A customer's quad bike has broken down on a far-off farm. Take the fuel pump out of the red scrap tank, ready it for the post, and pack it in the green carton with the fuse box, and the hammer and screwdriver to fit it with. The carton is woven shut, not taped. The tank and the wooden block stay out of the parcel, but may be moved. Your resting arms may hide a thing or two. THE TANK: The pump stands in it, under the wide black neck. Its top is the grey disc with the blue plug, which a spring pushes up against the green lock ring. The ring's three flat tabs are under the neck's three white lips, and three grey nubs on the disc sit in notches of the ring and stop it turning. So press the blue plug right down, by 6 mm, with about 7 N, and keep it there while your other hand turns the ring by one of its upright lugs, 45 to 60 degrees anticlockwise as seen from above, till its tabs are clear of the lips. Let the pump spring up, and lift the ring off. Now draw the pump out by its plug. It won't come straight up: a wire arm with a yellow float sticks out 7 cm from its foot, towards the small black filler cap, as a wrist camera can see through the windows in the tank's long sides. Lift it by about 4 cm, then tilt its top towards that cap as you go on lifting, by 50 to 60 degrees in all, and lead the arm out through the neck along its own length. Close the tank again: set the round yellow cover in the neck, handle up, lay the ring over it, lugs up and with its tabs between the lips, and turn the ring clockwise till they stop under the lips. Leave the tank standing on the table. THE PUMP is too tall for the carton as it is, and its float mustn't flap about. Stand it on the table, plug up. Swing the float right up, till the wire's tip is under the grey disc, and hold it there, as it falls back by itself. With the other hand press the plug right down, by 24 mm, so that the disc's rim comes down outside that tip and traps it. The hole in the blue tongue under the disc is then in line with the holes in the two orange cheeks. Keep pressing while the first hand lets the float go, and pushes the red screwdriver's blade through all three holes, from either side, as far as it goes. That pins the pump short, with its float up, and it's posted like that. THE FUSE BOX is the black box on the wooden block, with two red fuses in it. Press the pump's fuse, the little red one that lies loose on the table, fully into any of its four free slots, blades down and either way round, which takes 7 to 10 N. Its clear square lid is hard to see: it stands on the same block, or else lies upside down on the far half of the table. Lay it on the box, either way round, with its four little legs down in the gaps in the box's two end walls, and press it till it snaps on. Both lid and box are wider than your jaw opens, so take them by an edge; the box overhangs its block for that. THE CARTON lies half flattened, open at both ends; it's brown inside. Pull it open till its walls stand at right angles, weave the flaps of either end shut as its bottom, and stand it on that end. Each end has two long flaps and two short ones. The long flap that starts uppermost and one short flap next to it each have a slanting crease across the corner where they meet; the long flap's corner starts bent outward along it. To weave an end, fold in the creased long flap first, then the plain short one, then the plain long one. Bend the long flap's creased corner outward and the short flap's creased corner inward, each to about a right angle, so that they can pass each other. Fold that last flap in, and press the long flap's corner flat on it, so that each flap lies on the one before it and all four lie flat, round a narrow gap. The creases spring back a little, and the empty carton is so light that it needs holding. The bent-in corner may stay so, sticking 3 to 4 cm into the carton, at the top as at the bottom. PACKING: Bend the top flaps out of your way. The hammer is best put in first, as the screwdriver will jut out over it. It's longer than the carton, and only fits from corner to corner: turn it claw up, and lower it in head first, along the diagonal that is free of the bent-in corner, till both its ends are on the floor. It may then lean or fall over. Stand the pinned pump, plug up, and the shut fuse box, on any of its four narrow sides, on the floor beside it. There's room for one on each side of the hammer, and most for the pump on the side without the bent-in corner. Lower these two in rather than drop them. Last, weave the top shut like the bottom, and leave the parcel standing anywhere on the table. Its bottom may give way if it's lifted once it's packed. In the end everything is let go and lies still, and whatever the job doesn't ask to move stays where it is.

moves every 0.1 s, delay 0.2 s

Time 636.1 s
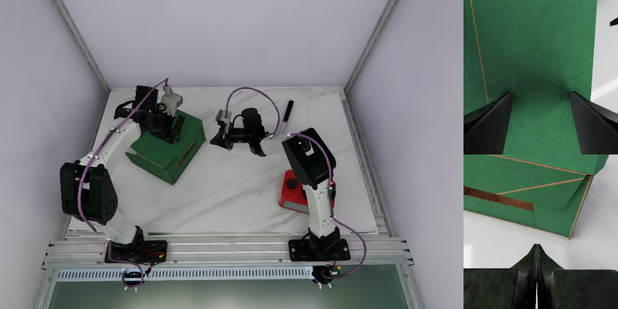C559 R479720395405524518520506598000 L445702393533578553585499447068

R503491496503498502500 L492545462477501507500
R503491496503498502500 L492545462477501507500
R503490496503498502500 L492544462477501507500
R503490496503498502500 L491545462477501507500
R512480488489508500500 L494533471482501505500
R521469479475517498500 L496522480488501504500
R529459472464527496500 L498510489493500502500
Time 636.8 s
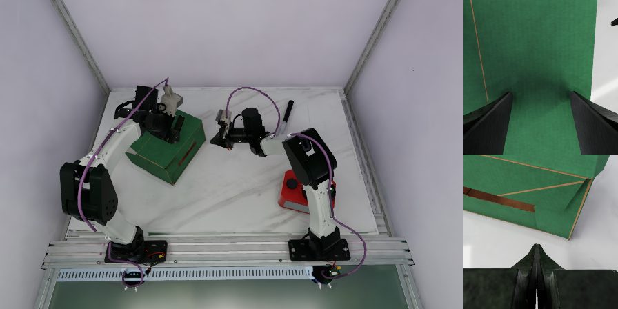C559 R479719395404524518519506598000 L445702393533578553585499447068

R532452471458534496500 L500500497498500501500
R534460470455539496500 L499486497
R537476467450542495500 L499473498498500500500
R538488463448544494500 L489468498491501494494
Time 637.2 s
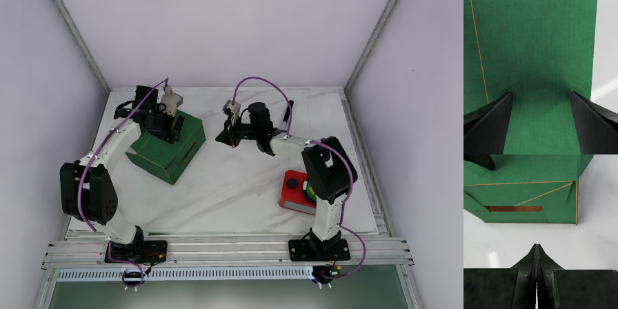C559 R486703389410530531540529587000 L445702392533578553585499447068

R540491462449546494500 L480472499484502488494
R541486464454549496500 L464488496473502477484
R541476467459551497500 L458507490463503467488
R539468470467551498500 L461517482463503457482
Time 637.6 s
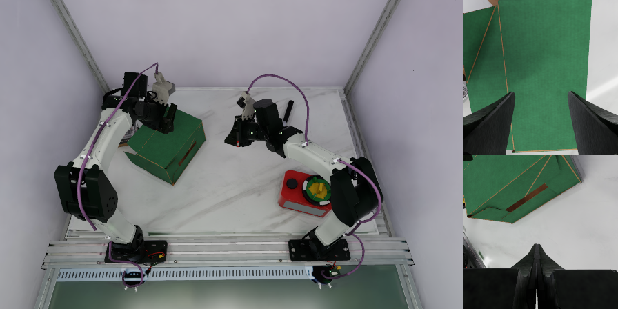C559 R494695381424547544565554554000 L442691394535577553585497448063

R539466472471551498500 L468512478467501449489
R531481480479539498500 L476502477481498444486
R523495488486526497500 L480490483494495441492
R517506496491516497500 L483485489502491443495
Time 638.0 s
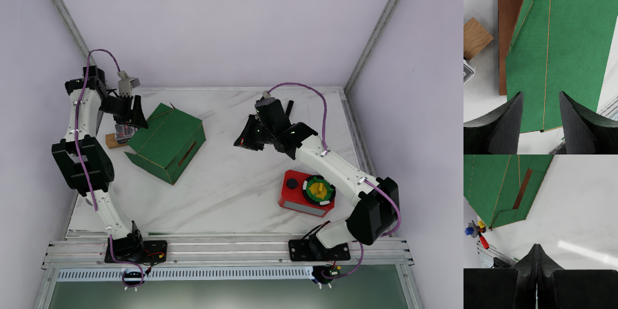C559 R504683370449566555578563497000 L419695396559573534580453463042

R510507499495509497500 L485485495506488446500
R505502501498506498500 L489489499499485450500
R503500502500504499500 L490492501492483454500
R502499502500503499500 L493496503489485461500
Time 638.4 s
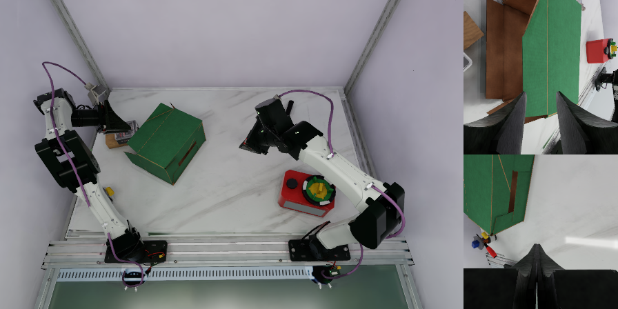C559 R508683368458572555577560479000 L407694393581540543555423469036

R502499502501503499500 L494501502487487467500
R502499502 L498511502488491474500
R502499502 L501519502489493479500
R501498502 L502526502492495483500
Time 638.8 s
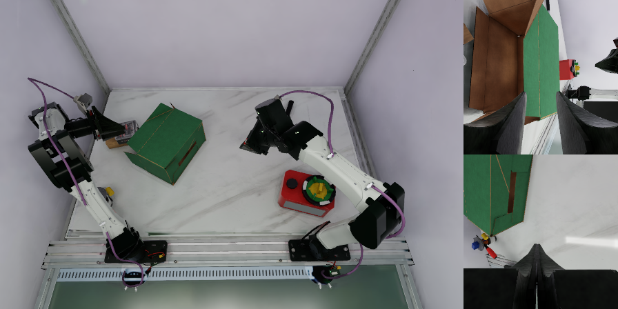C559 R508683368459573555577560478000 L402695393583520553535409478036

R501498502 L502529503494496487500
R501499501 L500521504496497489500
R501498501 L500513504496498490500
R501498501 L500505503497498491500
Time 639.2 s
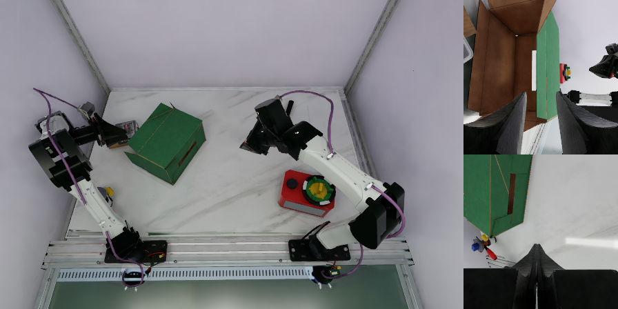C559 R508683368460573556577560478000 L403702393583516554528405484036

L501502503497498491500
L501498503498498491500
L501498503498498492500
L501498503498498492500
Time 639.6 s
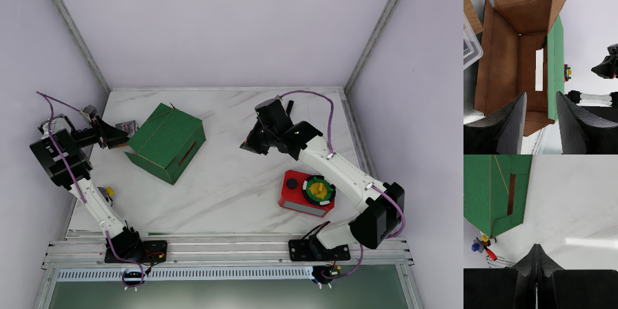C559 R508683368460573556577560477000 L403705393583515554527405485036

R500498501 L501498502497498492500
R500498501 L501498502497498491500
R500498501 L501498502497498492500
R499498501 L501498502497498492500
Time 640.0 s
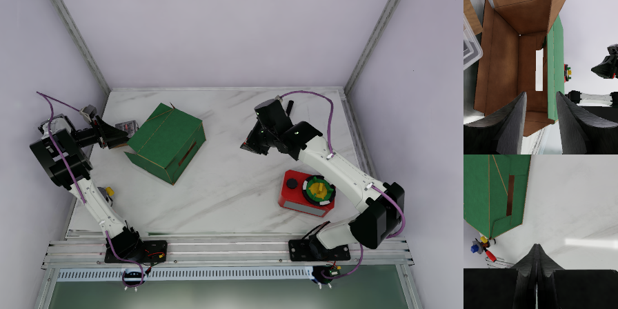C559 R509683368461573556577559477000 L403705393583515554527405485036

R499497500 L501498503497498491500
R499497500 L501498503497498491500
R499498500 L501498503497498492500
R500498501 L501498503497498492500
R500497501 L501498502497498492500
R500497501 L501498502497498491500
R500497501 L501498502497498491500
R500497501 L501498502497498491500
R499497501 L501498502497498491500
R499498501 L501498503497498491500
L501499502497498493500
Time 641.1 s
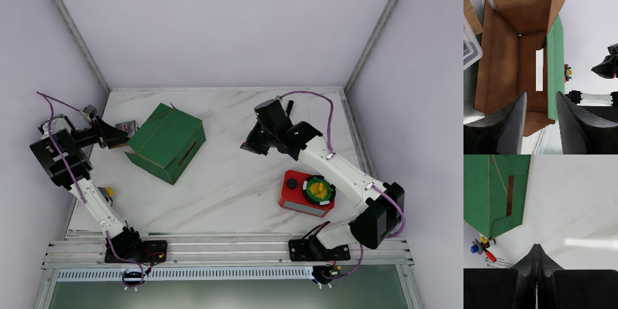C559 R509683368461573556577559477000 L403705393583515554527405484036

L500497502498498494500
L500496502498498495500
L501496502498498494500
L501496501498498494500
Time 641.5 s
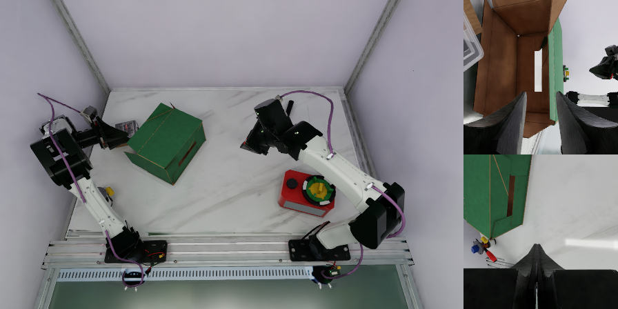C559 R509683368461573557577559477000 L403705393583513554525404485036

L501496501498498494500
L501496500497498494500
L501496500497499495500
L507497500497499495500
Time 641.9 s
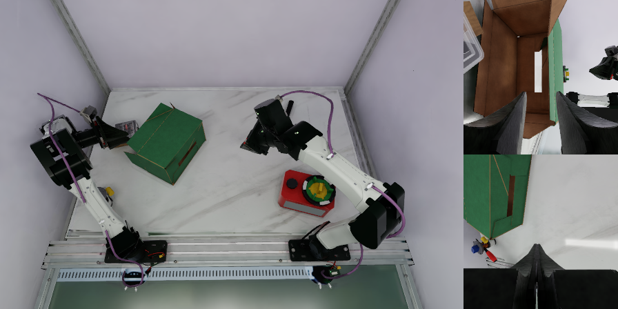C559 R509683368461573557577559477000 L403705394583513555525404485036

L513497499497498495500
L519498500497498495500
L522493502499499496500
L523487509502500498500
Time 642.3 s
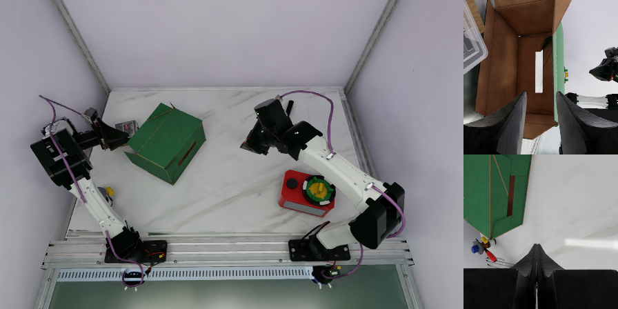C559 R509683368461573557577559477000 L403708393582513555523403488036

L523488511502500497500
L517491508501500496500
L514491508501500496500
L511491508502500497500
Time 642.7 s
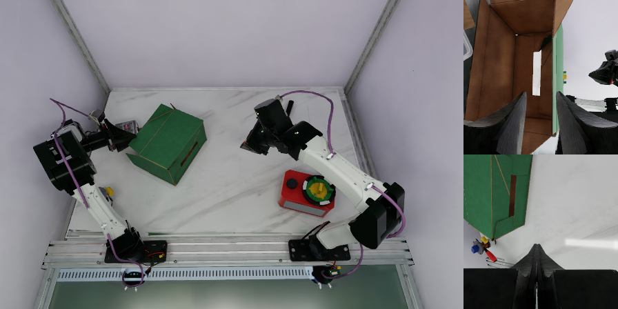C559 R509683368461573557577559477000 L410707393582514556523403490036

L514492505501500497500
L514490504502501497500
L513489504502501498484
L512489504502501498484
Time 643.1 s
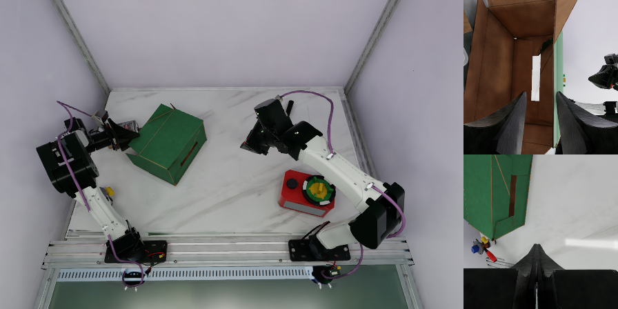C559 R509683368461573557577559477000 L413708394581513557522403490036

L513489502501501498488
L513491502
L510492501
L507493501
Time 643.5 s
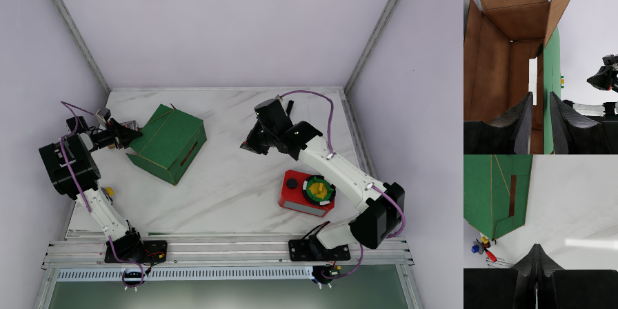C559 R509683368461573557577559477000 L415707395581511557521403489020

L505494499
L505495498
L505495498
L506495497
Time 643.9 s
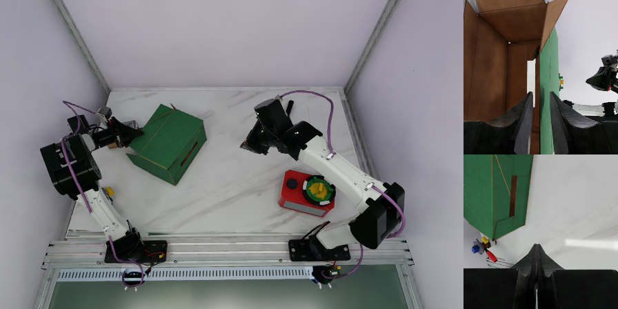C559 R509683368461573557577559477000 L416706396581510557521403488020

L506495497
L506496497
L505496498
L505496498
L505496498
L505496498
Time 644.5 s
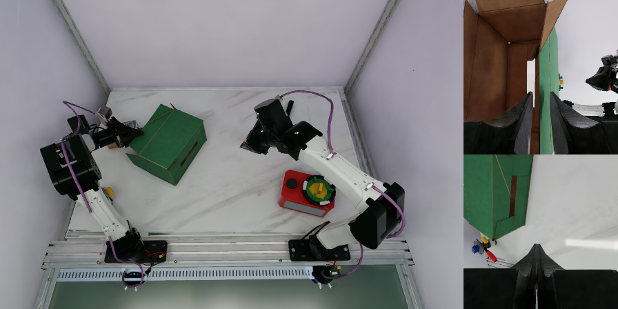C559 R509683368461573557577559477000 L416706396581510557521403488020

L505496498
L505496498
L506496498
L505496498
L505496498
L505497498
L505497498
L505497498
L505497498
L505497498
L504497498
L504497498
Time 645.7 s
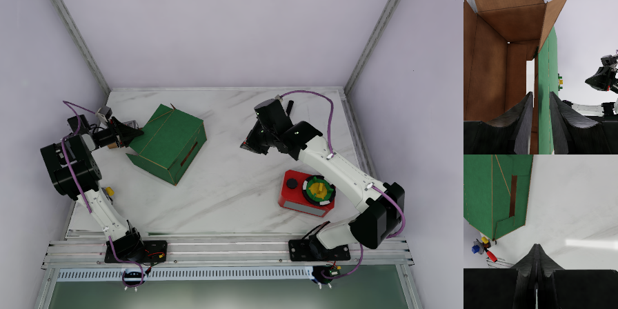C559 R509683368461573557577559477000 L416706396581510557520403488020

L503498499
L502498499
L502498499500501500479
L502498499500501500479
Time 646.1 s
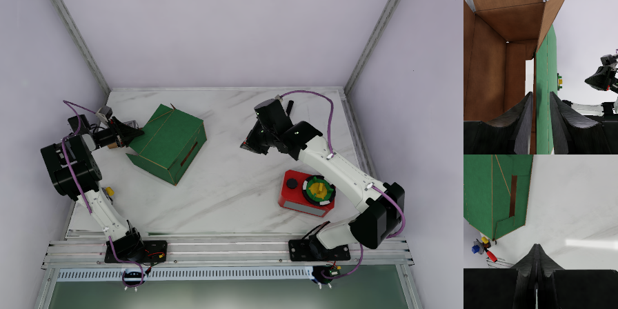C559 R509683368461573557577559477000 L417705396582510557520403488020

L502498499500501500488
L501506502499499503500
L500506502
L500506502
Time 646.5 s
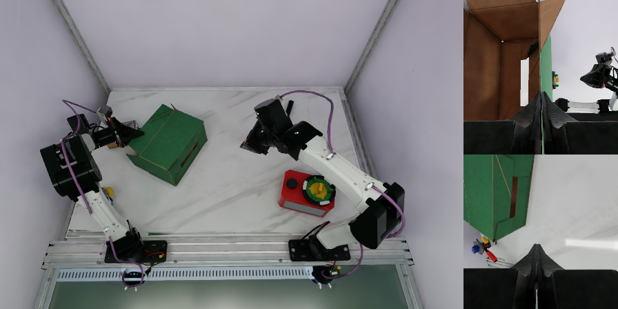C559 R509683368461573557577559477000 L417703395583508556518402488002

L500506502
L500506503
L500506503500499503498
L500506503500499503498
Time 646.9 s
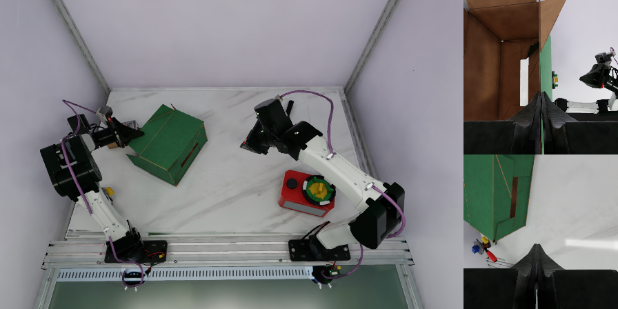C559 R509683368461573557577559477000 L417703395583508556517402489002

L500506503501499503498
L500506503501499503498
L500506503501499503498
L500506503501499503498
L500506503501499503498
L500506503501499503498
L500506503500499503498
L500506503500499503498
L500506503501499503498
L500505503
L500505503
L499506503500499503498
L507496498504499510498
L515486494508499517498
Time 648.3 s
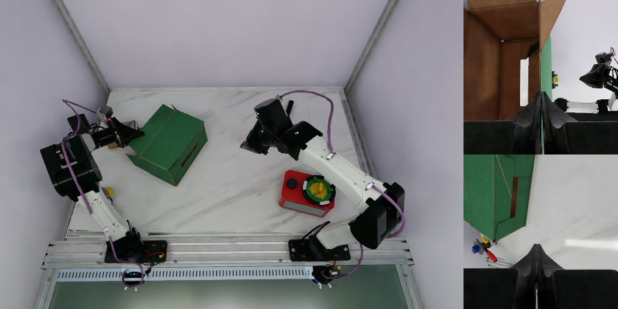C559 R509683368461573557577559477000 L417703395583508556517402489002

L524477489512499524498
L528472484513500526498
L529474481513500525498
L528479481512500525498
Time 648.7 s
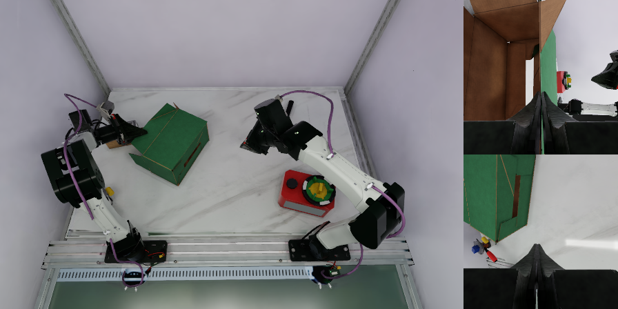C559 R509683368461573557577559477000 L422699394580517557533408481002

L529486480511500524498
L530489480510500524498
L530493480510501524498
L529495481510501524498
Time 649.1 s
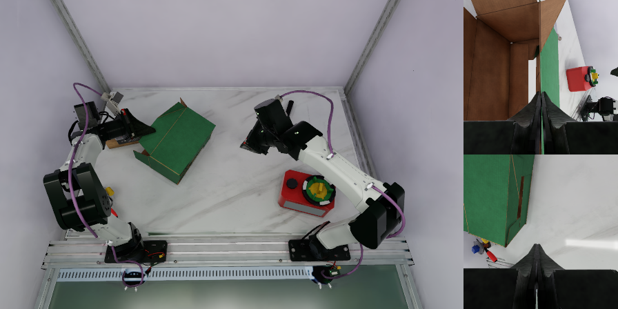C559 R509683368461573557577559477000 L433689388576528559555424466002

L529499481510500524498
L528501481511500524498
L527504481511499524498
L526506483512499525498
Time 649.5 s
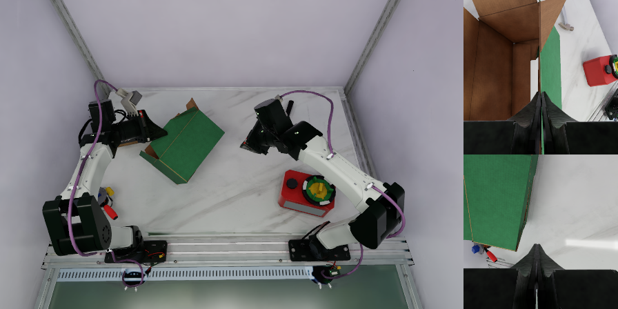C559 R509683368461573557577559477000 L446684382571536561569444453002

L524509484512498525498
L523510486513497525498
L521512487513496525498
L520513488513495524498
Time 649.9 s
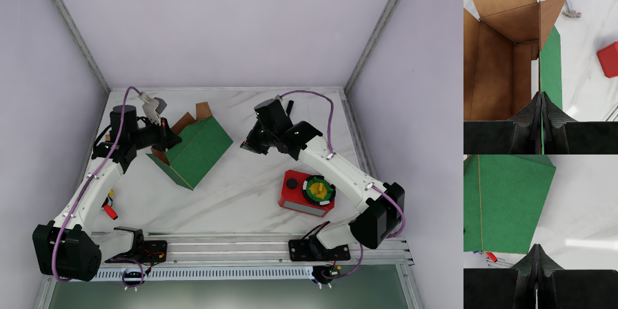C559 R509683368461573557577559477000 L459682373566542562575468443002

L518515489514495524498
L517514490515494523498
L516515492515494521498
L517514493516493519498
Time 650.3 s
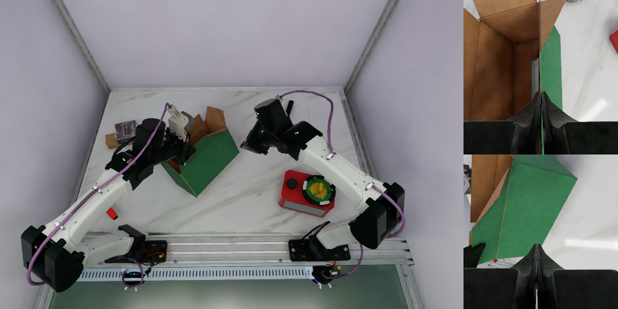C559 R509683368461573557577559477000 L471685365560547565576493435002

L518515494516493518498
L520515494516494517497
L521516495516494516497
L520516494516494514497
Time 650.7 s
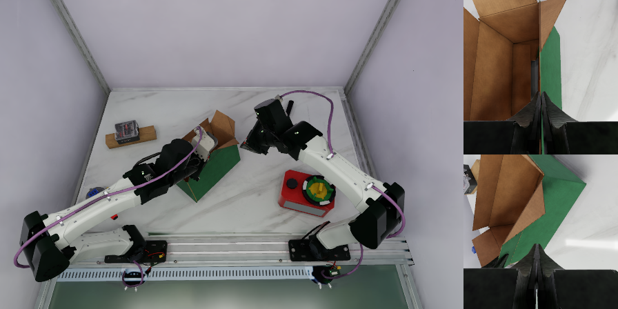C559 R509683368461573557577559477000 L481690357553549569572517433002

L518515496515494512497
L516513497515495510497
L513511499514495508497
L512511499512496507498
